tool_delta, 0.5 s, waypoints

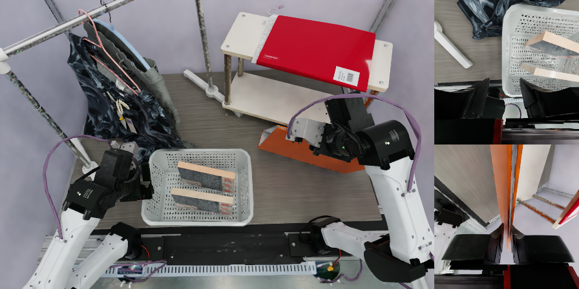R 297 647 370, 1 86 52, 30 -49 82, 14. L -258 792 312, 8 83 56, 99 -11 1, 72. Camera 961, -3 86 51, 100 3 0

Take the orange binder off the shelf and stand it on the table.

R458501507506487489486 L500500500500500500501
